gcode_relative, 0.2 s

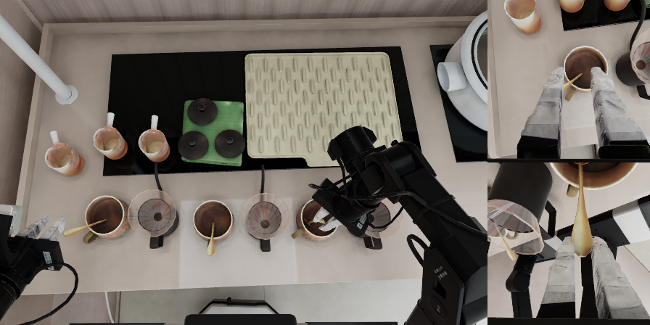R 256 -165 137, -22 33 -92, -64 -76 -12, 17. L 240 323 223, 73 -7 -68, -9 -100 0, 24. Camera 154 -1 853, 30 -1 -95, 0 -100 1

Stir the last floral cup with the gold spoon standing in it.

T1 G91 G1 X-10.7 Y-5.7 Z-0.6 A0.0 B0.0 C0.0 S0.0
T2 G91 G1 X0.0 Y0.0 Z0.0 A0.0 B0.0 C0.0 S25.5
